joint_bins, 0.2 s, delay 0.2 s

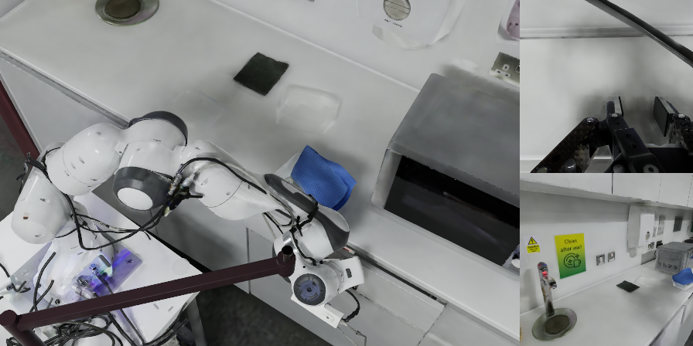R joints -61 43 -5 -99 65 136 -118, 589 380 -100, -4 61 -79, -100 -5 1, 37. Camera 802 -263 1278, -34 45 -82, 80 60 0

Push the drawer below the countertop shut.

129 129 128 130 128 128 131 108
